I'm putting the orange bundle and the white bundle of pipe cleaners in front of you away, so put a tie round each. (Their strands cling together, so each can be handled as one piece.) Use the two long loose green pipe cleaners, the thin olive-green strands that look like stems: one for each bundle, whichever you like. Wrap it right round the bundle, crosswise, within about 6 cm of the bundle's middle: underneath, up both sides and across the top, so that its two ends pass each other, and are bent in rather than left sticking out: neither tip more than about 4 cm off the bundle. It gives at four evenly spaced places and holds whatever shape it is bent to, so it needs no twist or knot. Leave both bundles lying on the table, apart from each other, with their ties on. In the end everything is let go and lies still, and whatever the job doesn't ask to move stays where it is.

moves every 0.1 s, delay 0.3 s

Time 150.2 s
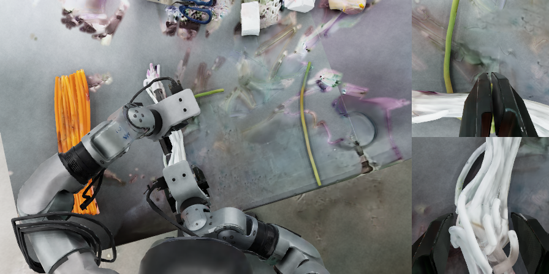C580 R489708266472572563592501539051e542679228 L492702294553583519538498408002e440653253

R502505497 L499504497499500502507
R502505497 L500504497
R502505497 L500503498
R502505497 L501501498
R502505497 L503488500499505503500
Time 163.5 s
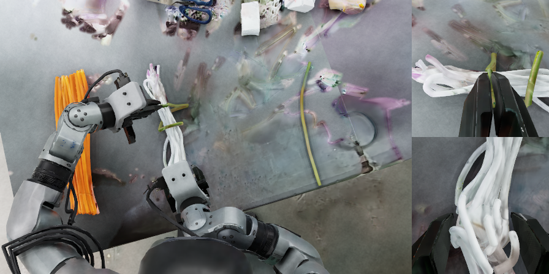C580 R489708266472572563592501539051e542679228 L479700302576557530537500407003e433659243

R502504498 L493513495496498504500
R502504498 L494511496496499503500
R502505497 L495509496497499502500
R502504498 L495507497498499502500
R502504498 L498504498
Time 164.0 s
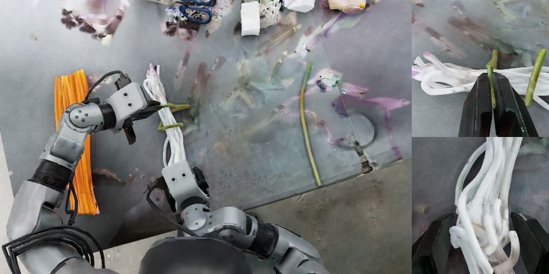C580 R489708266472572563592501539051e542679228 L479701302575558530537500407003e434659243

R502504498 L498502499
R502504498 L498502499
R502504498
R502504498
R502504498
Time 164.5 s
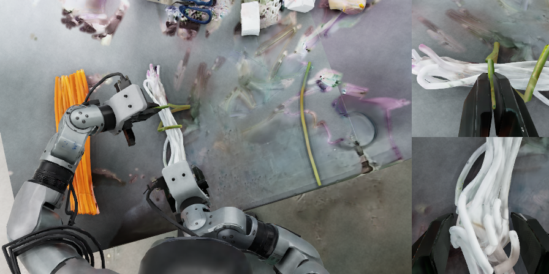C580 R489708266472572563592501539051e542679228 L478703301574560530538499407003e433660243

R502504497
R502504497
R502504498 L501498501
R502504498 L501497502
R502504498 L501497502
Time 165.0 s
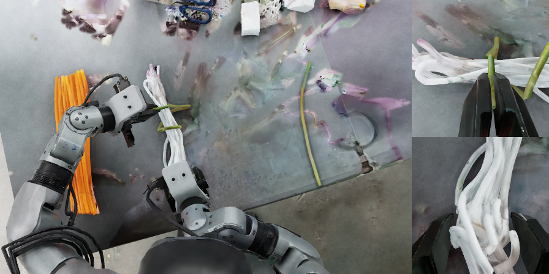C580 R489708266472572563592501539051e542679228 L478704301574561530538499408003e433660243

R502504498 L501497502
R502505497 L501497502
R502504498 L503497499502493496490
R502504498 L505496497503485493498
R502505498 L506494494505479491500
R502504498 L507494494505479491500
R502504498 L508493494506479492500
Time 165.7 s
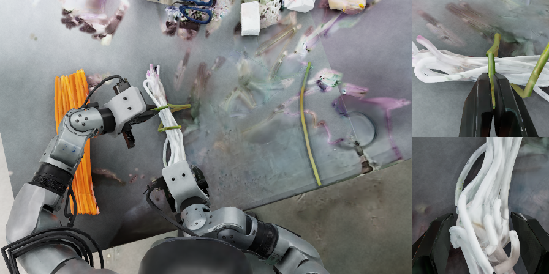C580 R489708266472572563592501539051e542679228 L477704301573560534542500409002e433660241

R502504498 L509494494506479492499
R502504498 L509495494506480492499
R502504498 L509495495507481492499
R502504498 L508495497506486494499
R502504498 L508495497506487495499
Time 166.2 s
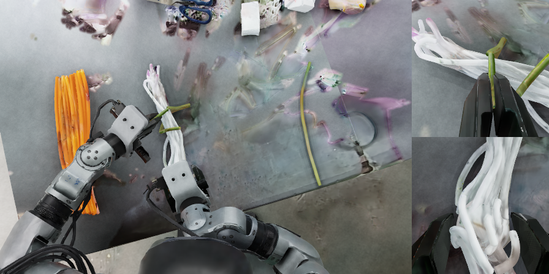C580 R489708266472572563592502539051e542679228 L478704298562550561570501428002e429664230

R503504498 L508496496507485495499
R503504498 L507496496506487495499e512517485
R502504498 L507496497504494496499
R502504498 L507495498
R502505497 L506496498
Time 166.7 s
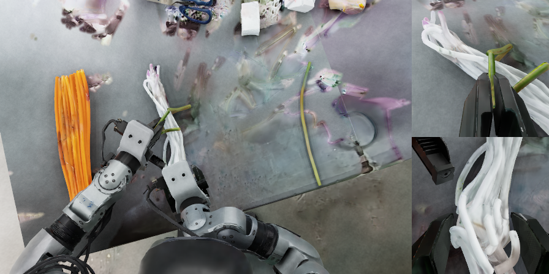C580 R489708266472572563592502539051e542679228 L480704296547541578586500448002e431669223

R502505498 L506496498
R503504498 L506496498
R502504498 L506496499
R502504497 L505497499
R502505497 L504497500
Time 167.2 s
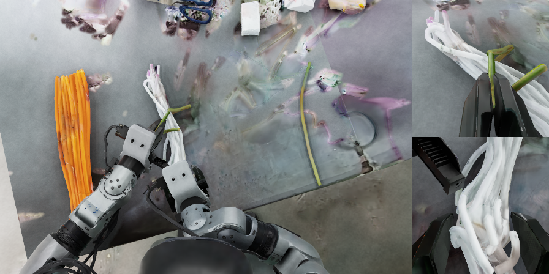C580 R489708266472572563592502539051e542679228 L480704296545539581587500452002e433672221

R502505498 L503498500
R502505498 L502499500
R502504498
R502504497
R502504497
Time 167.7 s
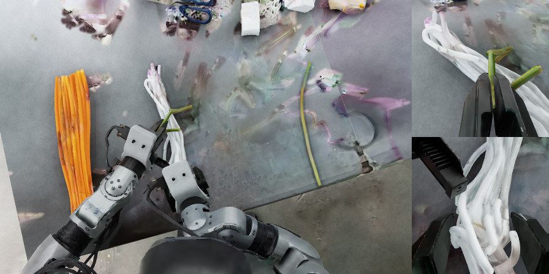C580 R489708266472572563592502539051e542679228 L481703296546538580587499451002e433672221

R502505497 L498499499501497500499
R502505497 L496500498502494500499
R502504498 L494500497503491499499
R502504498 L491501497503490500499
R502504497 L491501499502493501514
R502505497 L492501500501495502509
R502505497 L493502501500497502505
R502504497 L494503500499498502500
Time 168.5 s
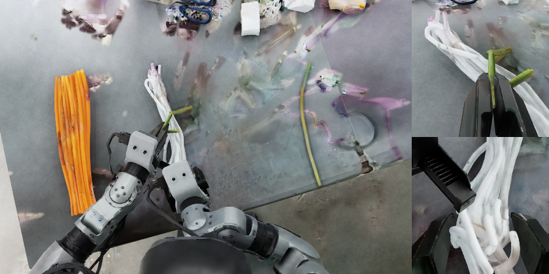C580 R489708266472572563592502539051e542679228 L481703294541534585590497457005e435673218

R502504498 L494504500499498502500
R502504498 L494504500499498502500
R502505497 L492495495
R502505497 L491485489
R502504497 L486481490494501503500
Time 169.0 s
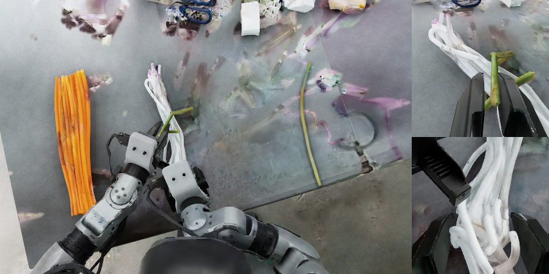C580 R489708266472572563592502539051e542679228 L481702294540533585591498458011e434673218

R502504498 L483482495489504505500
R502504497 L480486498485505506519
R502505497 L481486499484506506519
R502505497 L482485499483506505512
R502504497 L481484500483506506500
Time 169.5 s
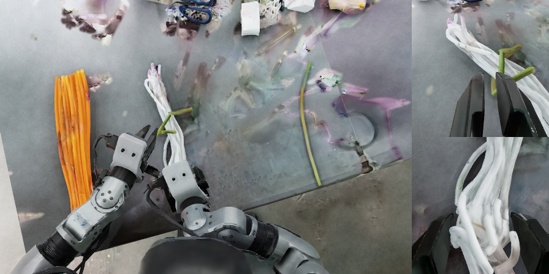C580 R489708266472572563592502539051e542679228 L473697291538546580590502456018e427664218

R502504498 L488489500489503503500
R502504498 L493495501494500501500
R502505497 L497499501
R502504497 L496498503
R502504497 L496497504
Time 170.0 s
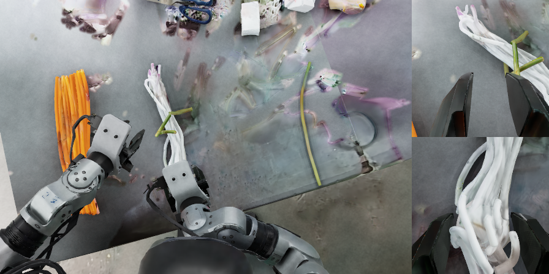C580 R489708266472572563592502539051e542679228 L468693290540563567586500448030e422652224

R502504497 L496497504
R502505497 L497497503
R502505497 L498498502
R502504497 L499499501e501504499
R502504498
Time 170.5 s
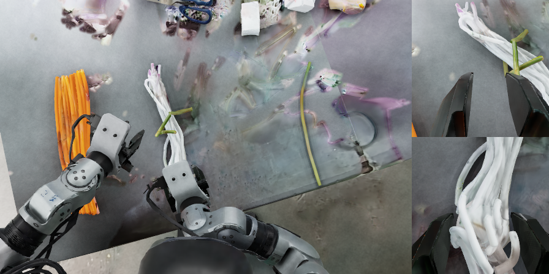C580 R489708266472572563592502539051e542679228 L467693290540563566586499449030e422652224

R502504498
R502505497
R502505497
R502504497
R502504498
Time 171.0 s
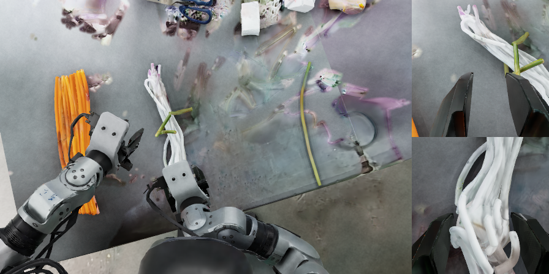C580 R489708266472572563592502539051e542679228 L467692290540563566586499449030e422653224

R502504497
R502505497
R503490502 L491500494499495500500
R504476507 L482500487498489500500
R508465510 L477497484499486500500
R510458514 L478493485500485499500
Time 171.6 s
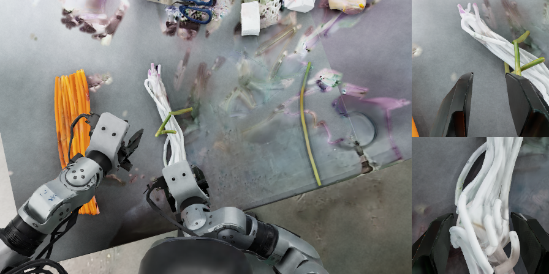C580 R489708266472573563592501539051e542679228 L466693290539564566587499450030e422652223

R521468511501501503490 L481491489501487499500
R531479508501502503490 L484491491501488499500
R535485506502502503490 L486493492501489500500
R536488506502502503490 L486496490500489499540
R536490505502502504490 L486498489499490500540
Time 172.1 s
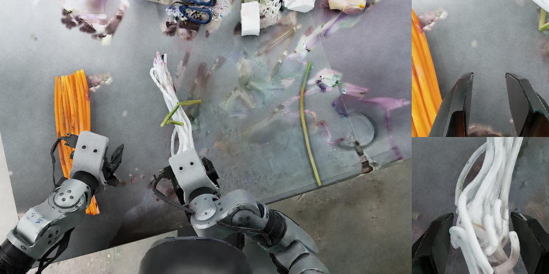C580 R496697269474575561592499540051e542678232 L456694282524568569595499468030e421648213

R536491505501502504490 L485498489499490500538
R537491505502502503490 L486499488499490500519
R537491506502502503490 L486501486498490500507
R537491506503502503490 L487502485498490500500
R537491509503503503490 L487502485498490500500
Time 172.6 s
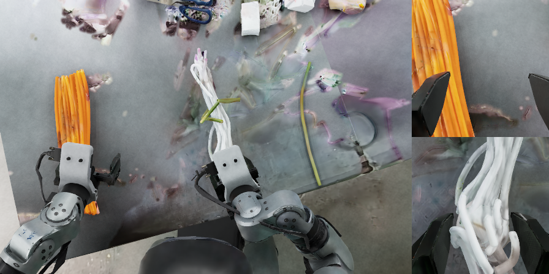C580 R516696270476576561593500536051e558674226 L448694277511569572599499486081e421647205

R540491511504503502490 L487503484498489500500
R541491513504504501490 L486503485498490500500
R542491515505506501490 L487503484497490499500
R542491518505508501490 L486503484497490500500
R544492520505510500490 L487504484497489500500
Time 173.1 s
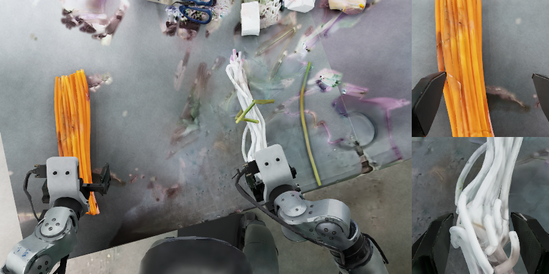C580 R531696270476576560594503534051e569669219 L442694271500571571600500500081e423648199

R545492522505510500490 L492503489498493500500
R546493523505511500490 L498502494499497499500
R546492523505511499490 L501501497
R546492523505511499490 L501502497
R547492522504510499490 L501502497
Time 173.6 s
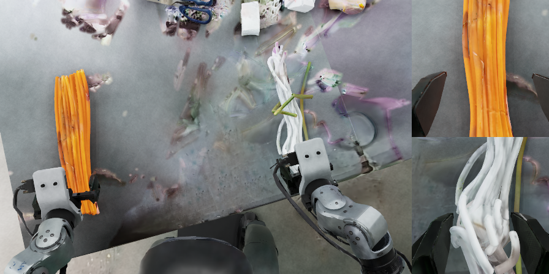C580 R548696273481576562597504525051e575663213 L436695266491572568599501513081e425647193

R548492522504510499490 L502502497
R548492522504510498490 L502502498
R544491522505510498490 L501501499
R539491519505509498490 L501502498
R533491516505507498490
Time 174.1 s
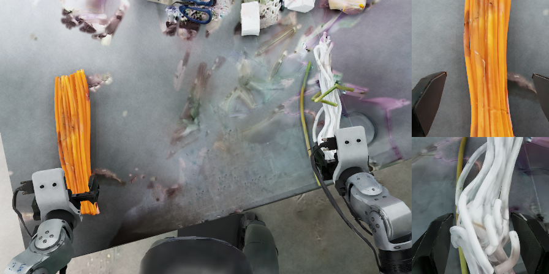C580 R567698279490577563599504511051e578658213 L436695265491572568599500513081e426647193

R523491513504505498490
R518494511504503498490
R515497509504502498490
R516498509505502498490
R515497509505502497490
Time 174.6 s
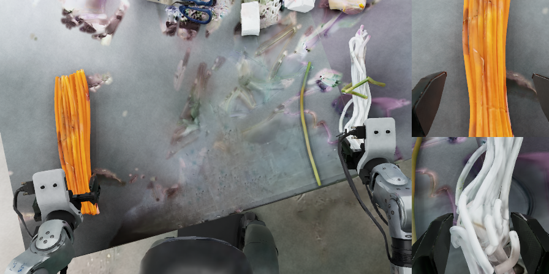C580 R577698283495577564600505502051e579656215 L436696265491573568599500514081e426647193

R513497509504501498490
R512497508504501498490
R511496508504501498490
R512495509505501498490
R510494508504501498490
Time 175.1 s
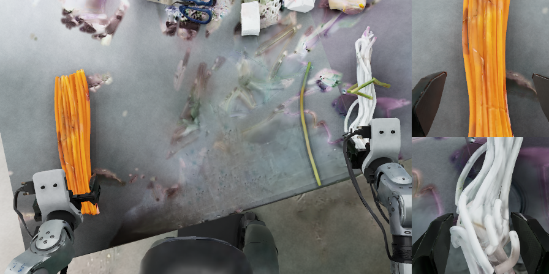C580 R581701283496577564600504501051e579656215 L436696265491573568599500513081e426647193

R508492509504501498490
R506490509505501498490 Le498496502
R505490508505501498490 Le498495502
R505489508505501498490
R505489508504501498490
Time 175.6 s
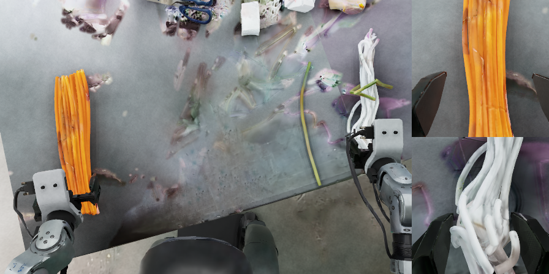C580 R583703283496577564600504501051e579656215 L436696265491573568599500514081e426647193

R504490507504500498490
R503493505
R502496503
R501498501
hold
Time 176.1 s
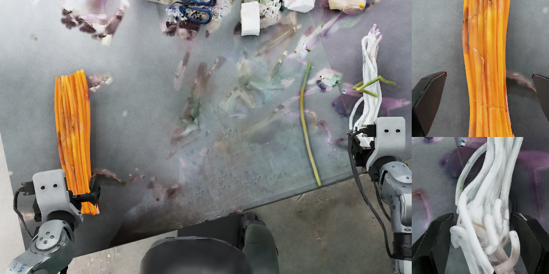C580 R584701285497574567600503501051e579656215 L436696265491573568599500514081e425646193

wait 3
R500507499
R500511499
R501515499
R500515498
R500512499
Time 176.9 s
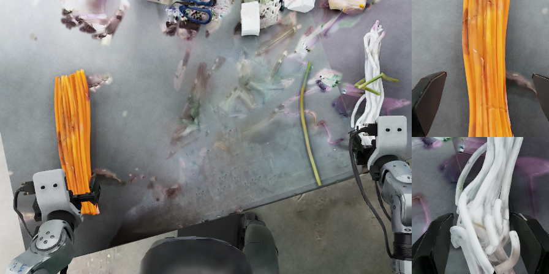C580 R584701285498573568600502501051e579657215 L436696265491573568599500513081e425646193

R499510500
R499510500
R499511499
R499510499
R499508499
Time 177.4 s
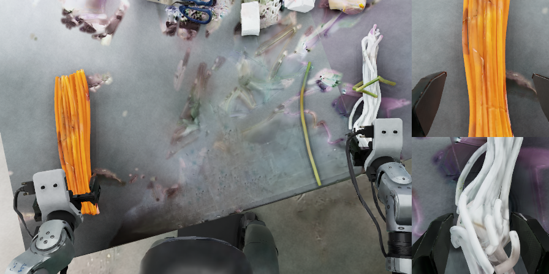C580 R584706285498574568600502500051e578658216 L436696265491573568599500513081e425646193

R499506498
R499505497498500501528
R499505497498500501529
R499505497498501501524
R499504498498501500506
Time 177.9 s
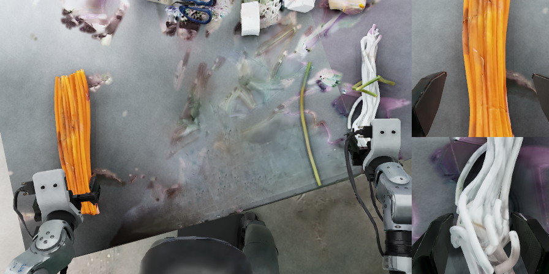C580 R584707286498573569600502501053e577659216 L436696265491573568599500514081e425646193

R499503499
R498501500
R499501500
hold
hold
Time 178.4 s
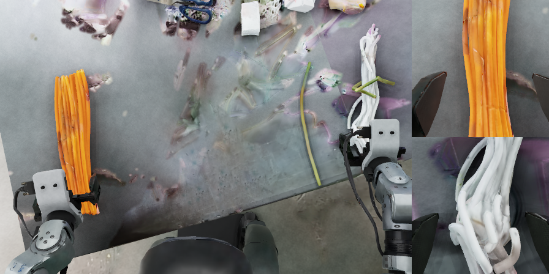C580 R584708285498574567600502500077e577659216 L436696265491573568599500514081e425646193

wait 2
R499483497501497501500
R499466495503494501500
R493453492505491502500
R487451491507490502500
R478465485507491502500
R471478480507492502500
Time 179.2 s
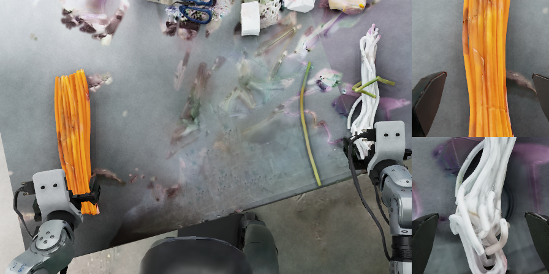C580 R585701282496574567600502505077e579656212 L436696265491573568599500514081e425646193

R470487481507493501500
R472493481507493500460
R473499480506494500460
R476503480506494500466
R485500489505496499484
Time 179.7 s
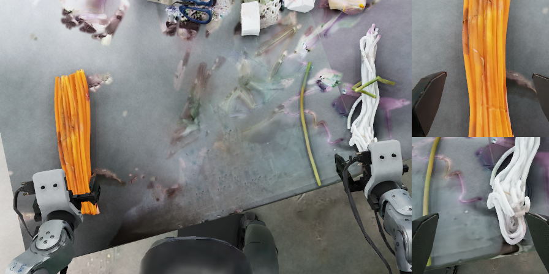C580 R574694272485570570599505516065e579652201 L436696265491573568599500514081e425646193

R488502491504496499494
R488505489502497499500
R489507487502497499500
R490505490502497499500
R492504492502497499500
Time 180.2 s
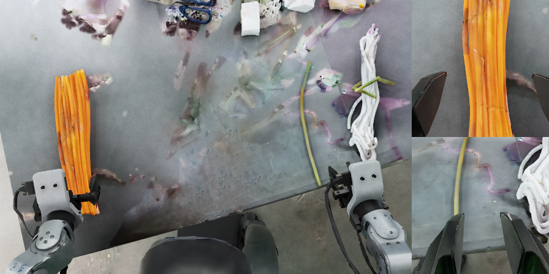C580 R567695267482566573598504521031e576652193 L436696265491573568599500514081e425646193

R492504492
R493504493
R494503493501498500500
R494504493
R495503493
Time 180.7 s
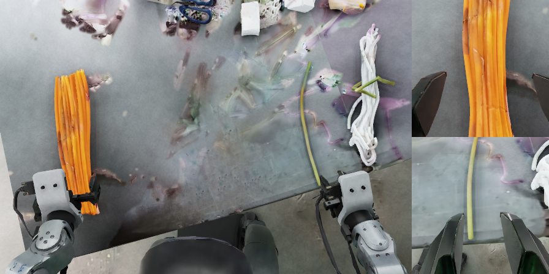C580 R563698263480564574597503524031e574653189 L436696265491573568599500514081e425646193

R495502495
R497501496
R498501497
R499501497
R499501498
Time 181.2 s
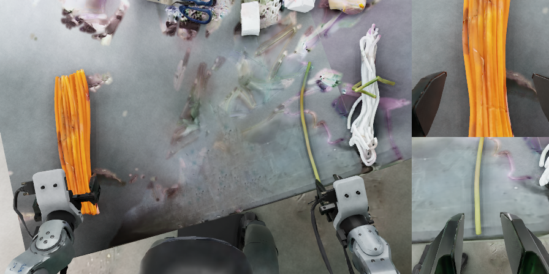C580 R562699261479564574597502525031e573653188 L436696265491573568599500514081e425646193

R499501498
R499500498
hold
hold
hold
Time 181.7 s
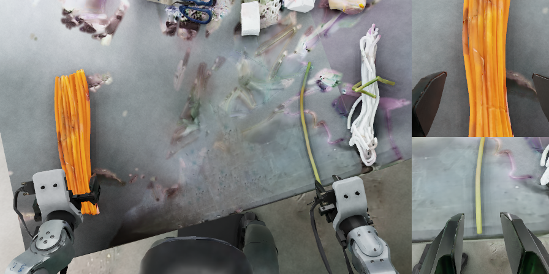C580 R562699261479564574597502525031e573653187 L436696265491573568599500514081e425646193

hold
R500507501500499500489 L500508499
R499515502500499500489 L501516497
R499523501499499500494 L501522497
R499524501 L501524496
